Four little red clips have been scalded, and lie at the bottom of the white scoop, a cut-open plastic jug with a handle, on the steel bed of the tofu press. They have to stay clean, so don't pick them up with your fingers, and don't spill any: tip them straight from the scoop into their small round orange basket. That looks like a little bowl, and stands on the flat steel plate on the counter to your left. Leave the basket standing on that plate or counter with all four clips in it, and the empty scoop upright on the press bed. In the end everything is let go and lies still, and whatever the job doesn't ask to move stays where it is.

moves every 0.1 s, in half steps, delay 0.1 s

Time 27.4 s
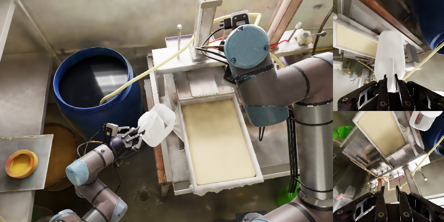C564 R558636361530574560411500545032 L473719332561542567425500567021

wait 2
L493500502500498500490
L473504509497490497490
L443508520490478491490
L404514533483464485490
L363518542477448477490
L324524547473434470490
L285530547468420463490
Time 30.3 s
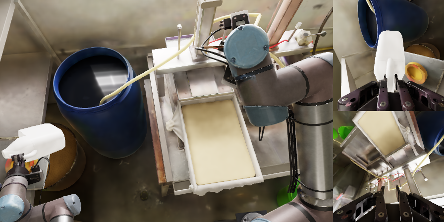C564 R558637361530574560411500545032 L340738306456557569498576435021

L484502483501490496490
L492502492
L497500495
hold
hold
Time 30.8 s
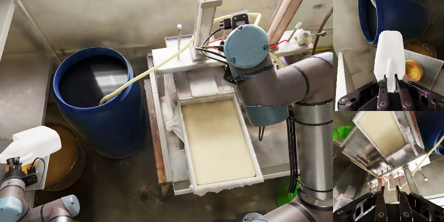C564 R558637361530574560411500545032 L337739303453558567504577436021

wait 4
L500502506502494499490
L499504510505486497490
L499510518508470494490
L498514524513458491490
L496520530515448490490
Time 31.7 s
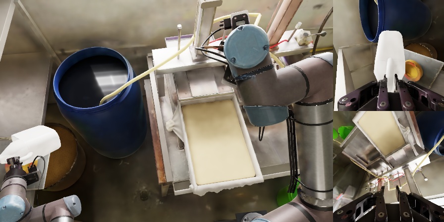C564 R558637361530574560411500545032 L337739303450558565509578438021

L496524532518442488490
L493526533521440489490
L493528533521440491490
L491530533523440492490
L489530532522442493490
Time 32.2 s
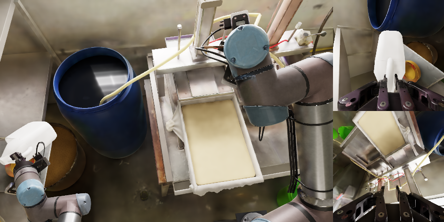C564 R558637361530574560411500545032 L337743308436556553530582451021

L489532532524444496490
L487530532524446496490
L488532530523448498490
L487534527525448498490
L485534527525450498490
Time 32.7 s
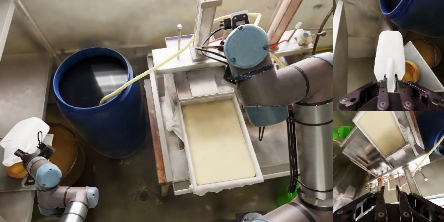C564 R558637361530574560411500545032 L335748312424552539544585472021

L485534527525450498490
L483534525527450499490
L481536524527450499490
L480536522529448499490
L478538521529448499490
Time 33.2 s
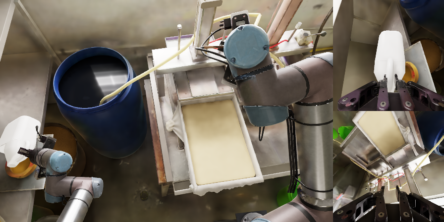C564 R558637361530574560411500545032 L332754316416549524550587496021

L478536519533448498490
L477536515535448499490
L477532510540448498490
L478530505542450499490
L484526500542456499490
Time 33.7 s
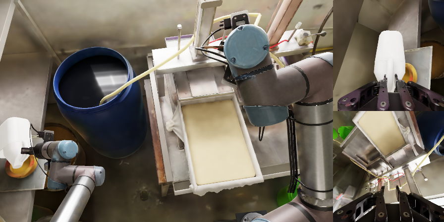C564 R558637361530574560411500545032 L329759318412547509548584524021

L487522494539464500490
L492516490535470499490
L495512486533476500490
L500508485531480500490
L500506485531482502490
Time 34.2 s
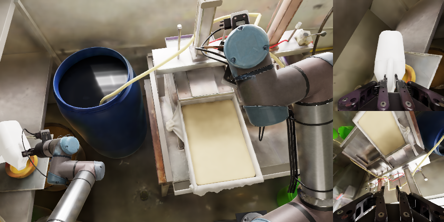C564 R558637361530574560411500545032 L328762318412547502542577549021

L502506484531484502490
L504504485530484504490
L506506485530486504490
L508508486530486506490
L508510486528486505490
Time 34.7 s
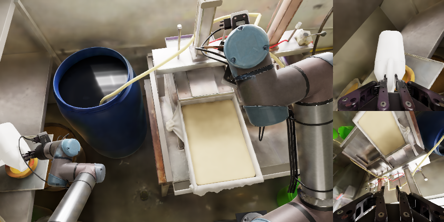C564 R558637361530574560411500545032 L328763315411545501536568564021

L508510486527486507490
L510512486527486507490
L510512486527488509490
L512514487527488509490
L511516489527488509490
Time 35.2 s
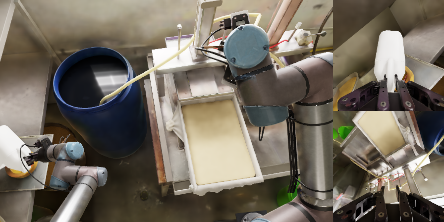C564 R558637361530574560411500545032 L330765313409542501529559575021

L511516489526490511490
L513518489526490511490
L511518489524490512490
L511518490522492512490
L508516492516494508490
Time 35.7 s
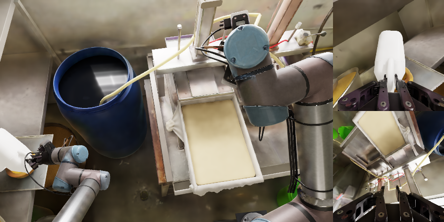C564 R558637361530574560411500545032 L332767311407537502521550584021

L507512496513496507490
L505508497507496504490
L502506499
L500494500498500499490
L495482503493504496490
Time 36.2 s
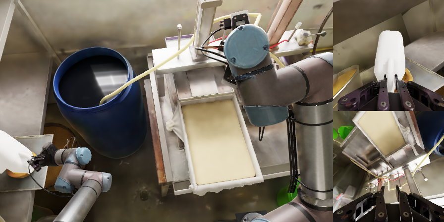C564 R558637361530574560411500545032 L333769310406533501517545588021

L488458505482512491490
L484436506473518487490
L480424505465528485490
L480416505458534485490
L483418502458540487490
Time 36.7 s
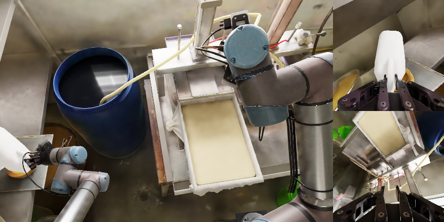C564 R558637361530574560411500545032 L331763311408538504525553581021

L487420501457544491490
L496426501456546495490
L501430498457548497490
L507438498458550501490
L511442497458550503490
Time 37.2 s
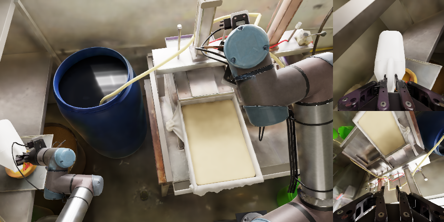C564 R558637361530574560411500545032 L330751311412545515544567559021

L514446495459550506490
L516448496461550508490
L518448496460550510490
L518450496462550513490
L517450498461550515490
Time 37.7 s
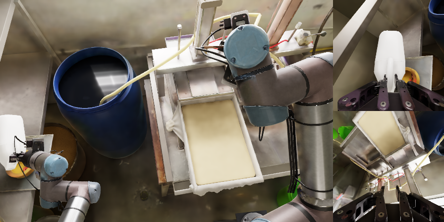C564 R558637361530574560411500545032 L332743311416547528554579530021

L517450498460550516490
L516446502459548516490
L515442504456546517490
L513446507461538515490
L510448509465532514490
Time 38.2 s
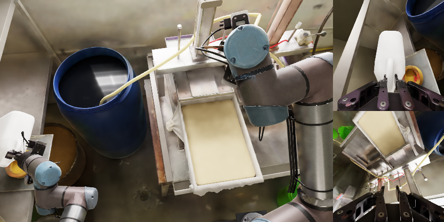C564 R558637361530574560411500545032 L334735311421548538551586498021

L506464508475522510490
L503476505484514506490
L501486502491506504490
L499492502
L499494502
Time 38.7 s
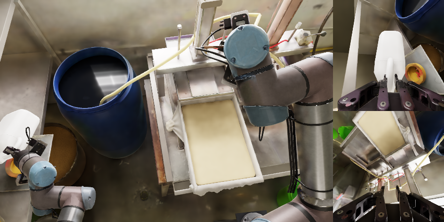C564 R558637361530574560411500545032 L335731312423549541546587482021

L499496502
hold
hold
hold
hold
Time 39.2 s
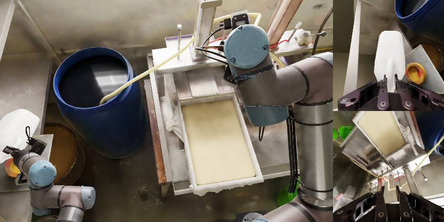C564 R558637361530574560411500545032 L335730312423549541545587481021

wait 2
L503500503500502500490
L514498516498508501490
L534494534495518503490
L559490559490530506490
L588484581485542510490
L618478603482554514490
L648474620478566519490
L678470632477576525490
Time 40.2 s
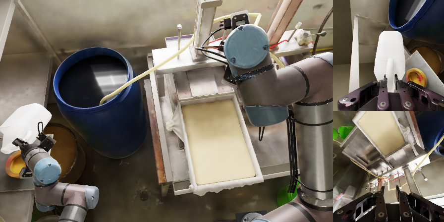C564 R558637361530574560411500545032 L345728321429549550538587469021

L708464638475586531490
L739460637476594535490
L690468602482574528490
L713464595483580533490
L736462587484586537490
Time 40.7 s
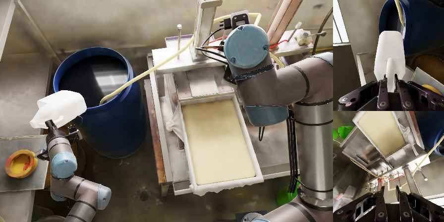C564 R558637361530574560411500545032 L375723341448547571507585449021

L691468567488568530490
L726462562490578537490
L753458552493586542490
L707466538497570534490
L739460526499580541490
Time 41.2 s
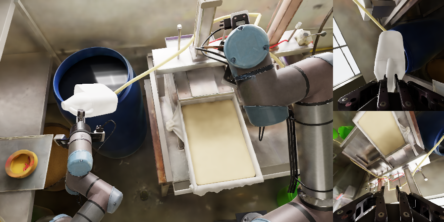C564 R558637361530574560411500545032 L408718352471545585470580448021

L764454512503586544490
L714462505503570536490
L741456489508578541490
L756454470513582545490
L706462472512566534490
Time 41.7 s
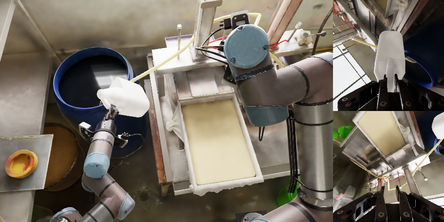C564 R558637361530574560411500545032 L443712354498541591436570467021

L725458454515572537490
L734454438518574540490
L751450417524580542490
L698460430520564534490
L693460419524564533490
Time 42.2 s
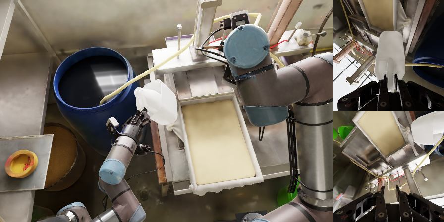C564 R558637361530574560411500545032 L478706347526536590417556502021

L683460412525560529490
L681460403527560530490
L671460400528558528490
L649464405527552524490
L621470418522542518490
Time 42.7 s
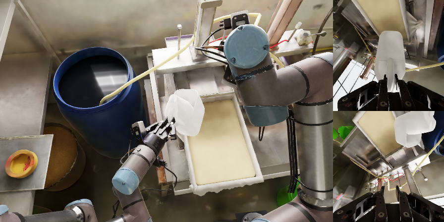C564 R558637361530574560411500545032 L506700334548531582415539535021

L587478438517532513490
L554486458511520507490
L531490475507512504490
L516494488503506503490
L508496494
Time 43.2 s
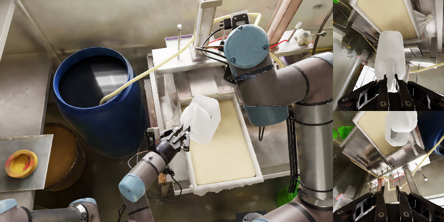C564 R558637361530574560411500545032 L519697325559528576419530551021

L503498497
hold
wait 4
L508498502
L530494506499504502490
L564492515501508504490
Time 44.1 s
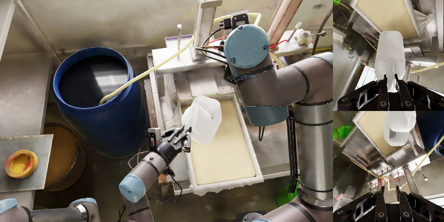C564 R558637361530574560411500545032 L520696325559528576420529552021

L607490524502514509490
L650490535501520511490
L693496545502526515490
L729506556504532518490
L760524566505536520490
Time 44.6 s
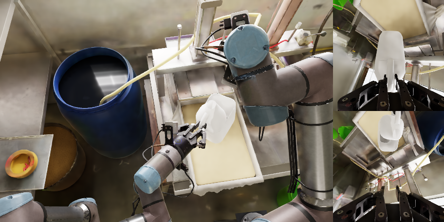C564 R558637361530574560411500545032 L537695328564530571423525559021

L707526555504530516490
L719544562504532516490
L732566569506534516490
L686558557505528514490
L706582565505532514490
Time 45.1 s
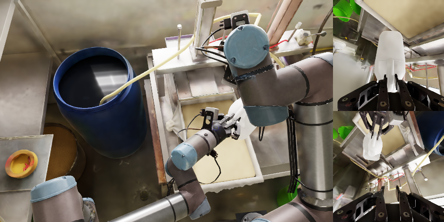C564 R558637361530574560411500545032 L571699337573534560433517572021

L717608572507536514490
L673594558505530512490
L685620565505534512490
L687644568507536512490
L694672572508540510490
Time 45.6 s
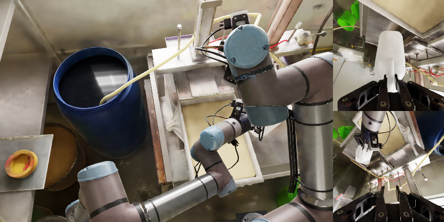C564 R558637361530574560411500545032 L601712347579538548445511583021

L650644558506532508490
L640658556506532508490
L625666552506532508490
L615676549507532506490
L602678545507532506490
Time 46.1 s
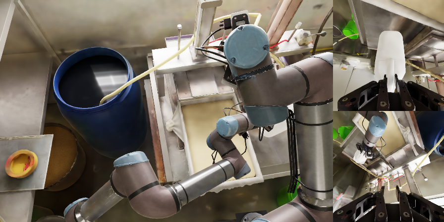C564 R558637361530574560411500545032 L625734355585540534461506592021

L583666538505528503490
L563642529505524503490
L542608521503518503490
L526574513501512502490
L513546507502506501490
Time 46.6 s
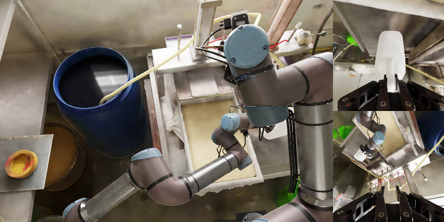C564 R558637361530574560411500545032 L638756360588541523474502596021

L505528505
L501518504
L499510504
L499508502
L499506502
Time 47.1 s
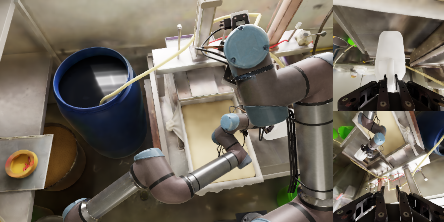C564 R558637361530574560411500545032 L639760361589541522476501597021

L499504502
hold
hold
hold
hold
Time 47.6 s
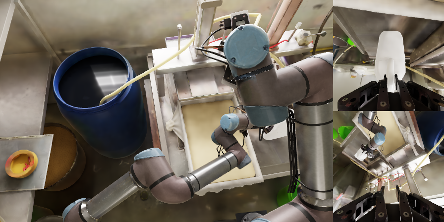C564 R558637361530574560411500545032 L639761361589541522476501597021

hold
L500504500
L500508500
L500512500
L500514500
L500516500
L501516498
L501514498
L501514498
